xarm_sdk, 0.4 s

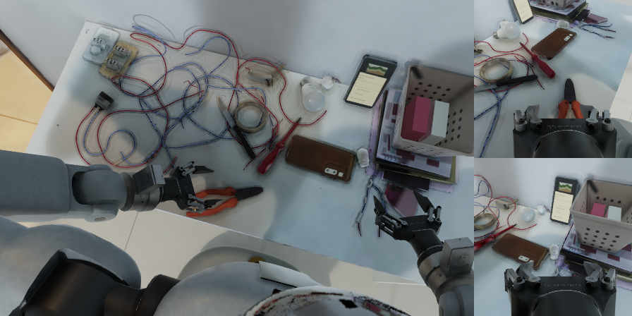R 325 -225 137, 73 29 -62, 39 -92 2, 86. L 255 161 66, 38 -61 -70, -84 -54 0, 71. Camera 75 59 971, 27 8 -96, 27 -96 0
right.set_servo_cartesian([324.9, -224.9, 136.5, 178.5, -51.7, 23.9])
right.set_gripper_position(715)
left.set_servo_cartesian([255.0, 161.5, 65.5, 179.8, -45.8, -57.4])
left.set_gripper_position(592)

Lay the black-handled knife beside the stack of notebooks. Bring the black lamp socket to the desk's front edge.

right.set_servo_cartesian([334.3, -101.5, 117.3, 178.1, -46.6, 34.4])
right.set_gripper_position(560)
left.set_servo_cartesian([278.8, 266.5, 82.2, 179.0, -43.7, -46.7])
left.set_gripper_position(596)
